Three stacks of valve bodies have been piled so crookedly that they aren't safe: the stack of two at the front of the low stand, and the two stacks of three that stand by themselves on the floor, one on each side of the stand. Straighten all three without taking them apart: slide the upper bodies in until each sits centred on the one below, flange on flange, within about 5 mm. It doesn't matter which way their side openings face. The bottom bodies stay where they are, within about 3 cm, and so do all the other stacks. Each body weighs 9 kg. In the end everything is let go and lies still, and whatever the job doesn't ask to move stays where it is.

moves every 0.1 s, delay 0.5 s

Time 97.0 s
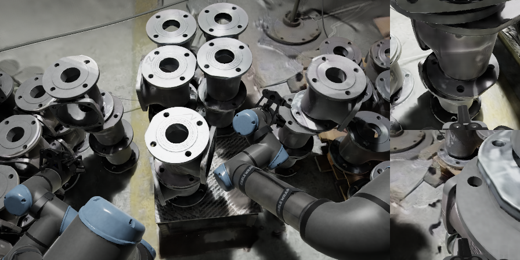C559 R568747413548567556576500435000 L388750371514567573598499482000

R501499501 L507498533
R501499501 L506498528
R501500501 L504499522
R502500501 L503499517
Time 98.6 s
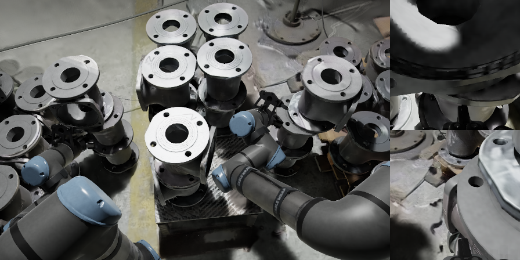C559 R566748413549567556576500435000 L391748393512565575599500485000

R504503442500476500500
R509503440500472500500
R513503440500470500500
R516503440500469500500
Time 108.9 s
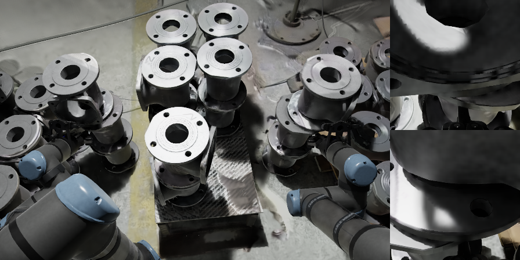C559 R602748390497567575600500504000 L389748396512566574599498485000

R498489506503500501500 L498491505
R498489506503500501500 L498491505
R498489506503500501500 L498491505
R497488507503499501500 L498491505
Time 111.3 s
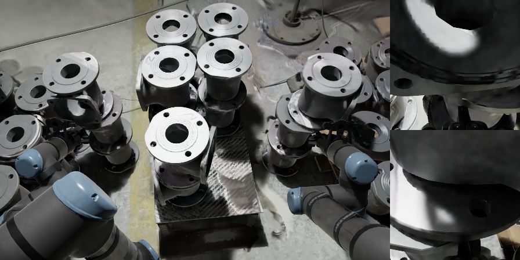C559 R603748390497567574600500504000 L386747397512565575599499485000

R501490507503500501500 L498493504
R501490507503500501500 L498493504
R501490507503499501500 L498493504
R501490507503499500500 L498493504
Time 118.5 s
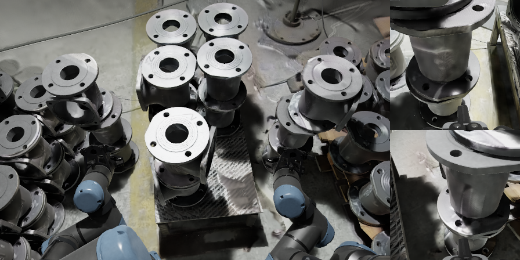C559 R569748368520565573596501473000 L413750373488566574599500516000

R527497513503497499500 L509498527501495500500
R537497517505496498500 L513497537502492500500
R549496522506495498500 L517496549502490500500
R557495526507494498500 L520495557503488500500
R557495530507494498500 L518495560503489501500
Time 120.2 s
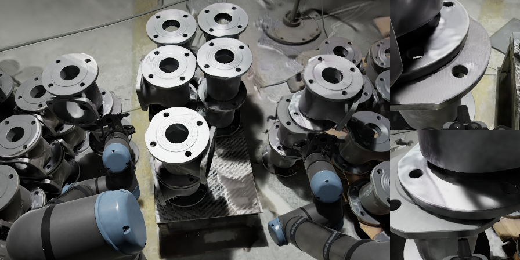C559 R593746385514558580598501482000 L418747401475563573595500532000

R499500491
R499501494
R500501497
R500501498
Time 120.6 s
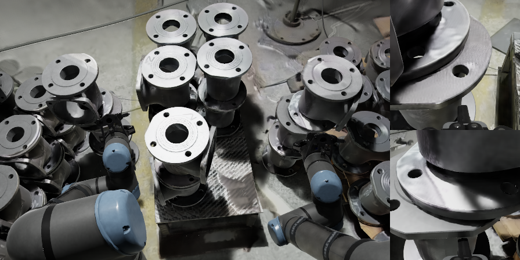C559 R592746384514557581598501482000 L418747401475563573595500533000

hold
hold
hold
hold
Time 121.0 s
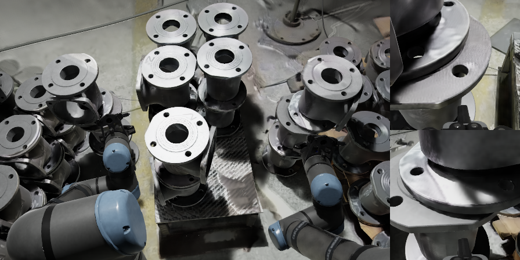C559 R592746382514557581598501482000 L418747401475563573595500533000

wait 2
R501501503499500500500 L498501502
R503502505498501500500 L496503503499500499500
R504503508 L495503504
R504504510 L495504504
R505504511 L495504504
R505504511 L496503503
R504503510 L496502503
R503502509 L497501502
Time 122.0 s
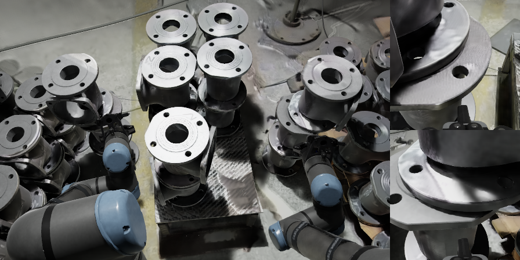C559 R592747382515558580598501482000 L417747401475563573594500533000

R502501507 L497499502
R501500506 L497498502
R501499505 L497497502
R500498504 L497496502
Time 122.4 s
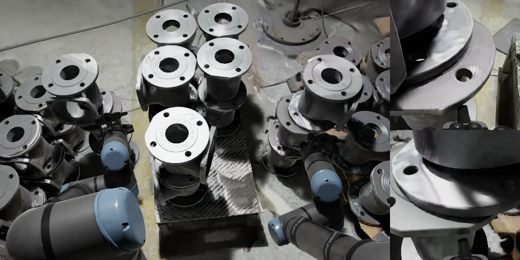C559 R594748385515559579598500481000 L416748402475564573594500533000

R500497504 L497495502
R500496504 L496495503
R500495504 L496494503
R500494504 L496494503
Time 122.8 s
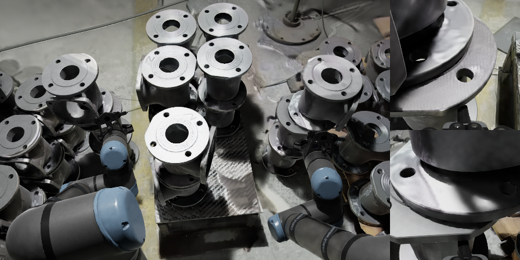C559 R594748386515559579598500481000 L416748402475564572595500533000

R500493504 L495493503
R500493504 L495493503
R501492505 L495493504
R501492505 L494492504
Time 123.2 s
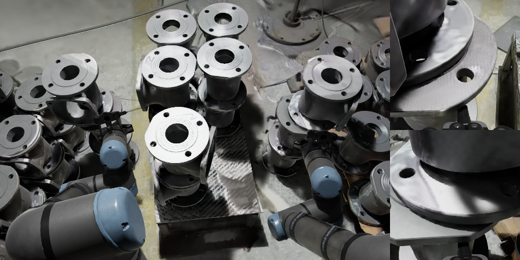C559 R594748387515559579598500481000 L416748402476565572595500532000

R501491505 L494492504
R500490505 L494491504
R500490505 L494491505
R500490505 L494491505
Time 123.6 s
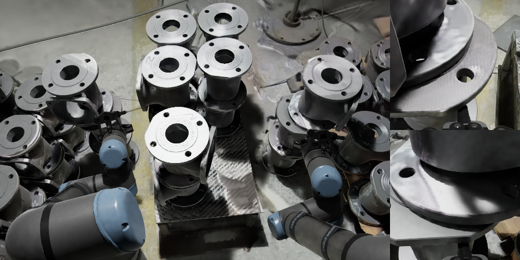C559 R594748387515560579598500481000 L416748402476565572595499532000

R500489506 L494491505
R500489506 L494490505
R500488506 L494490504
R500488506 L494491504
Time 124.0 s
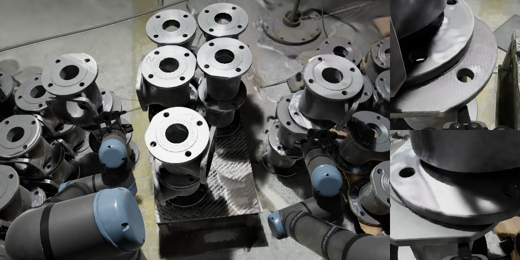C559 R594748387515560578598500481000 L416748402476566572595499532000

R499488506 L494491504
R499488506 L494491504
R499487506 L493491504
R499487507 L493491504
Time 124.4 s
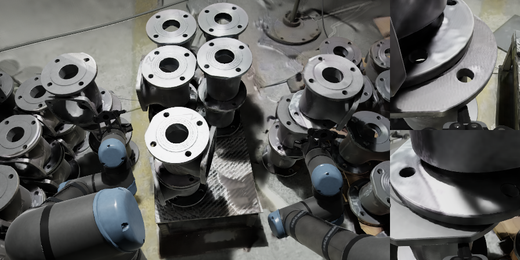C559 R594748387515561578598499481000 L415748403476566572595499532000

R500487506 L494491504
R500488506 L494492503
R501488505503500500500 L494492503
R501489505 L494493502
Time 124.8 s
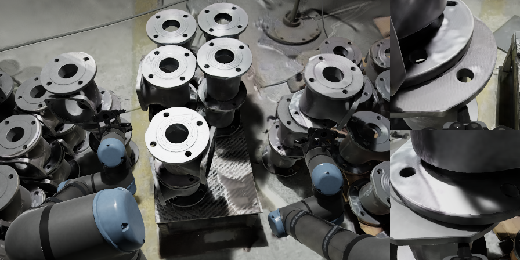C559 R595748387515561578598499481000 L415747403476566572595499532000

R501489505 L494493502
R501489505503500500500 L494493502
R502489504503500501500 L494493502
R502490504503500501500 L495493501
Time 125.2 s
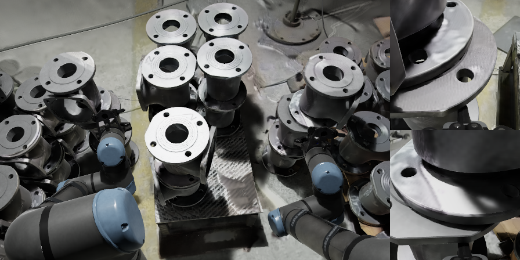C559 R594747388515561578598499481000 L415747403476566572595499532000

R502490504503500501500 L495494501
R502490504503501500500 L495494501
R503490504503501500500 L495494500
R503490504503501500500 L495494500
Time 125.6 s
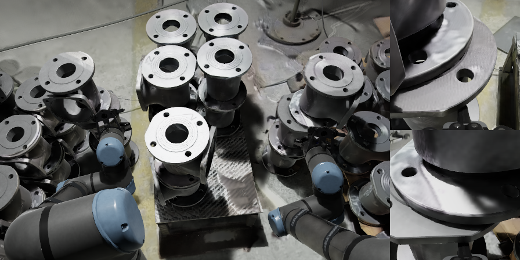C559 R595747388515561578598499482000 L414747403476565572595499532000

R503490504503501500500 L494494500
R503490504503500501500 L494494500
R504490504503500501500 L494494500
R504490504503500501500 L494494500
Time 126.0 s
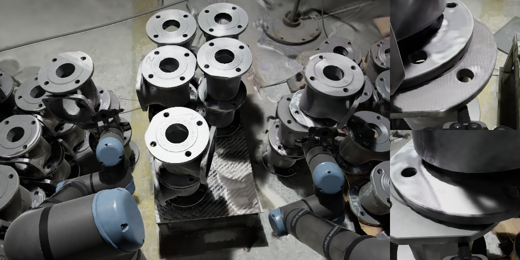C559 R595747388515561578598499482000 L414747403476565572595499532000

R500500500500500500500 L500500500500500500500
R500500500
R500499500 L501500500
R500499499 L501500499
R499498498 L501499499
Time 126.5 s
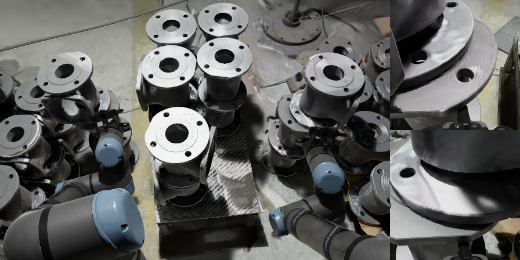C559 R595747388515561578598499482000 L414747403476565572595499532000

R499496498 L501498499
R495496499 L500497499
R490495501 L500496499
R490496501 L503495503
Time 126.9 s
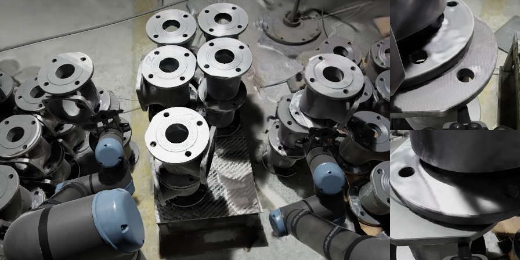C559 R595748387515562577598499482000 L414747402477566571595499532000

R492496502 L506494507
R495497502 L509493511
R497497502 L512494514
R498497502 L513495516
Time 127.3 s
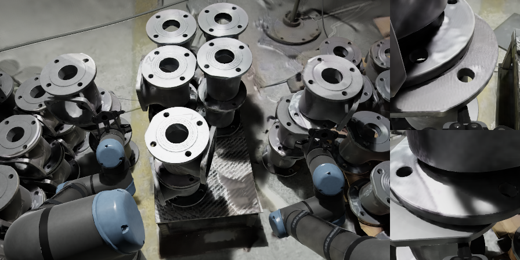C559 R595748386515562577598498482000 L415748402477566571595499531000

R499497501 L513496516
R499497501 L510497513
R499497501 L508497512
R499497501 L505498508
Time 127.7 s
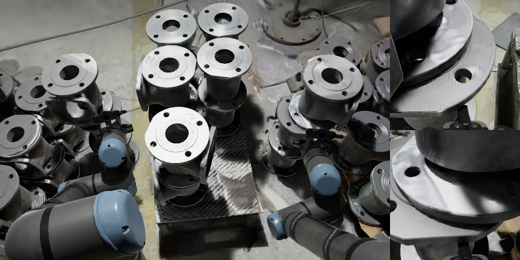C559 R593748386515561577598498482000 L417748402477566571595499532000

R499497501 L502499505
R499497502 L501499503
R500497502
R500497502
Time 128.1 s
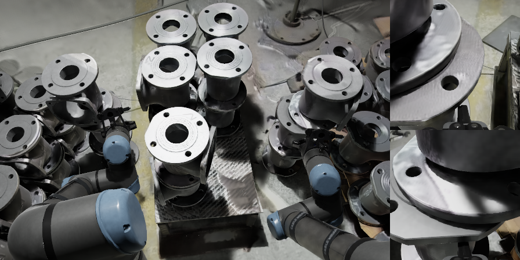C559 R593748386515561577598499482000 L420747406476566572595499532000

R500497502
R500497502
R499497501503500501500 L499499500501499501500
R499497501505500501500
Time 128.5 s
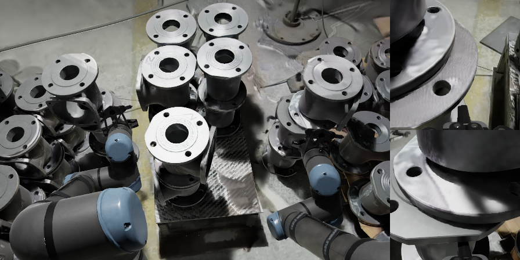C559 R593748386515561577598499482000 L420747407476566572595499532000

R499497500505500501500 L500499500
R500498500504500501500 L500499499
R500498499 L501499499
hold
R500499498 L502500498
R499500498 L502500498
R499501497 L503501497
R499501496 L504501497
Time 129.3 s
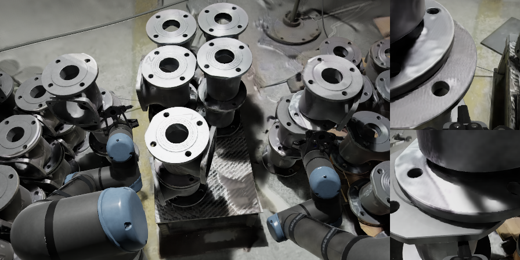C559 R593748386515559579598500482000 L421747407475565572595500532000

R499501492 L503502495
R498500488 L500502494
R498500479500499500500 L497503492
R498500471499497500500 L493504490
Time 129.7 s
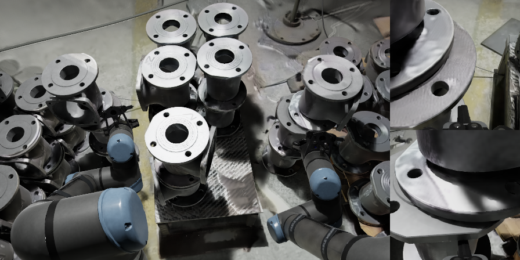C559 R593748386515559580598500482000 L421746407475565572594500533000

R499501462498493500500 L490505489
R501502456496488500500 L488505487
R502503454495484500500 L488504488
R504504454494481501500 L488503489
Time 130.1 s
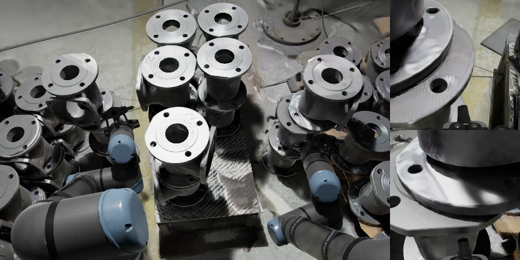C559 R592748384515559580598500482000 L421747406475564572594500533000

R505504456494481501500 L490502491
R505503458494481500500 L491502492
R504503465495483500500 L494502495
R503502470495486500500 L496501496
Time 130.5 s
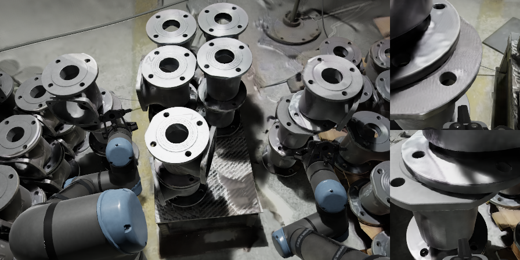C559 R592748374509560579599500488000 L419747403475564572594500533000

R502501479497490500500 L498501498
R501501487498494500500 L499501498
R501500493499496500500
R500500497
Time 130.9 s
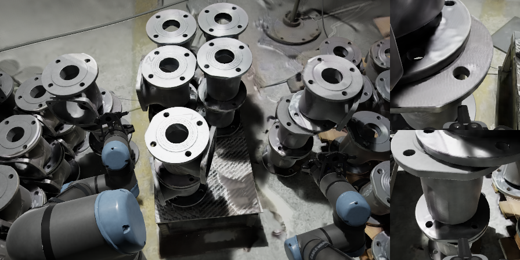C559 R594749365498564577600500502000 L417748401475564572594500533000

hold
hold
hold
hold
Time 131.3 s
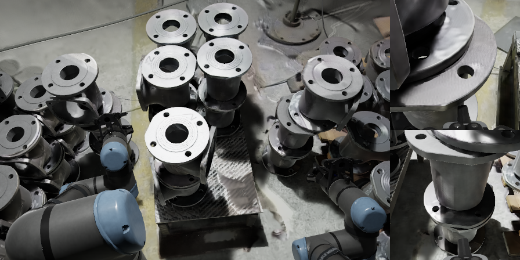C559 R595749359491566574599500512000 L416748401475565572594500533000

hold
L500500502501499501500
L500500503
L499501504
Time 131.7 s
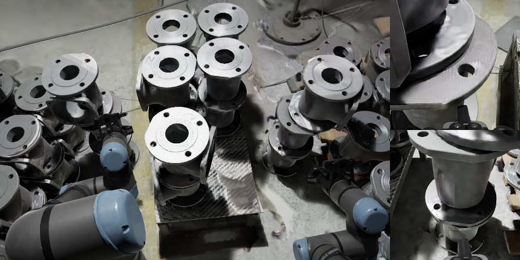C559 R595750359490567574599500513000 L416748401475565572594500533000

L499501504
L498501504
L498500504
L498500504
L497499503
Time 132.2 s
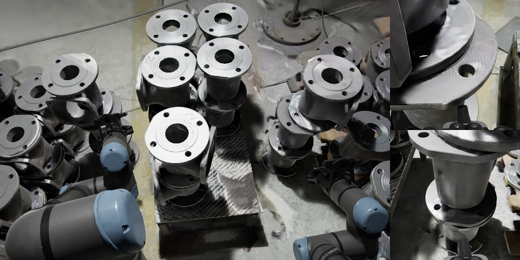C559 R595749359490566574599500513000 L416748401475564572594500533000

L497499503
L497498502
L497497503
L497496503
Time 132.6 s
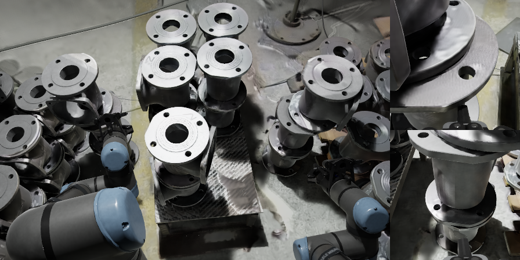C559 R595749359490566574599500513000 L416748401474564572594500533000

L497495503
L497494503
L497494503
L497493503
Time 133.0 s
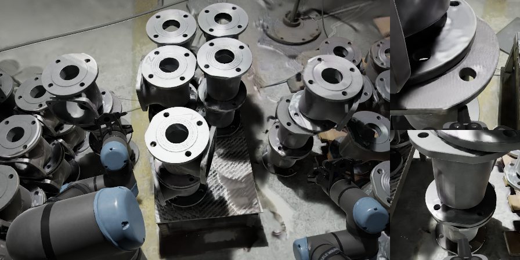C559 R595749359490566574599500513000 L415748402474564572594500533000

L496493504
L496493504
L496492504
L495492505
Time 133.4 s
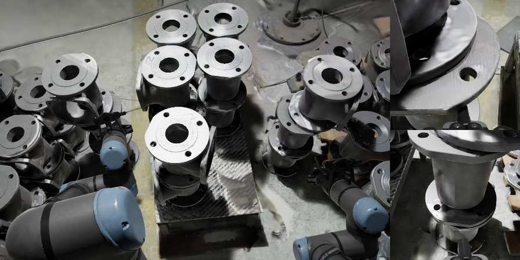C559 R595749359490566574599500513000 L415748402475565572594500533000

L495491505
L495491505
L495490505
L494490505
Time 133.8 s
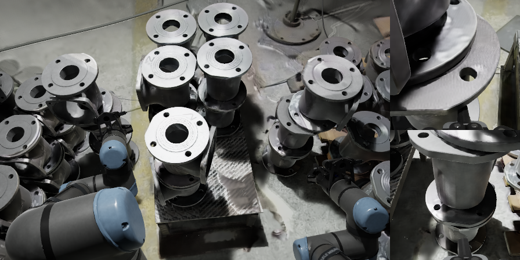C559 R595749359490566574599500513000 L415748402475565572594500533000

L494490505
L494490505
L494489505
L494489505
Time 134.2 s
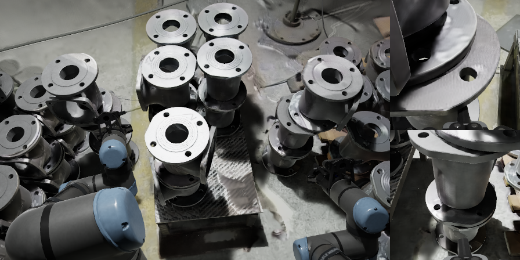C559 R595749359490566574599500513000 L415748402475565571594500533000

L494489505
L494489505
L494489506
L494490505
L495490505
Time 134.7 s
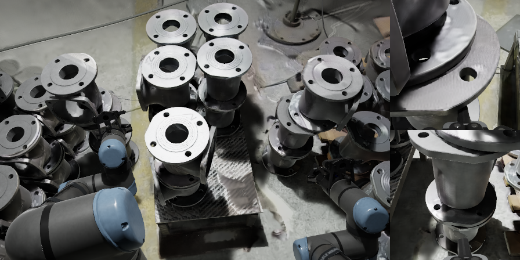C559 R595749359490566574599500513000 L415748402475566571594500533000

L495491504
L495491504
L495491503
L495491503
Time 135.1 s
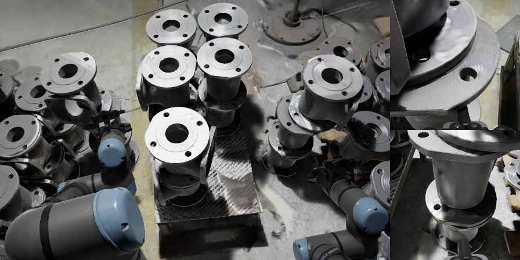C559 R595749359490566574599500513000 L414748403475565571594500533000

L495491503
L494491502
L495492502
L495492502
L495492502
L495492501
L495492501
L494492501
L494492501
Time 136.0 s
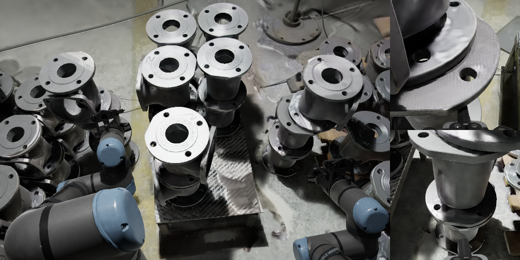C559 R595749359490566574599500513000 L414747403475565571594500533000

L494492501
L494492501
L495492502
L495493502
L496493502
L496493502
L496493502
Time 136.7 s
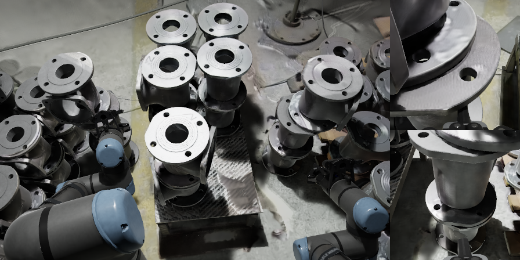C559 R595749359490567574599500513000 L413747402475565571594500533000

L496493502
L496492503
L496492503
L496492503
L496492503
L496492503
L496492503
L496492503
L496492503
L495492502
L495492502
L495492502
L495492502
L495493502
L495493501
L495493501
L495493501
L495493501
L495493501
L494492501
L494492501
L494492501
L494492502
L494492501
L494493501
L494493501
L494493501
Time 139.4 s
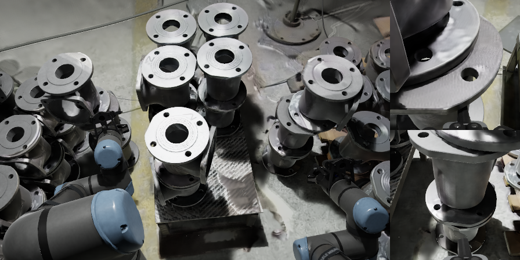C559 R595749359490567574599500513000 L412747401475565571594500533000

L494493501
L494493501
L494493501
L495493501
L495493501
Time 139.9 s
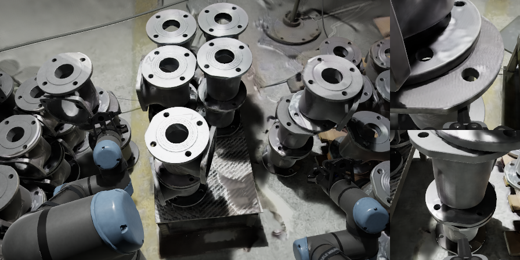C559 R595749359490567574599500513000 L411747401475565571594500533000

L495493501
L495492502
L495492502
L496492503
L496492503
L496493503
L496493503
L496493503
L497493503
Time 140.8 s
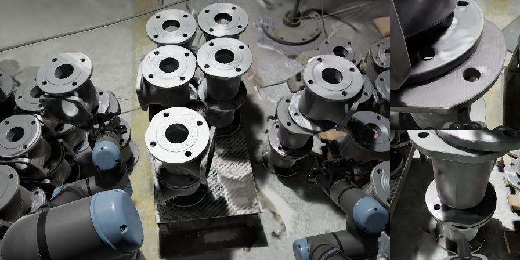C559 R595749359490567574599500513000 L410747400475565571594500533000

L497493503
L497493503
L496493503
L496493503
L496493502
L496493502
L496493502
L496493502
L495493502
L495492502
L495492502
L495492501
L495493501
L495493501
L496493501
L496494501
L496494501
L497494502
L497494502
L497494502
L497494502
L497495502
L497495502
L498495502
L498496501
L498496501
L499497501
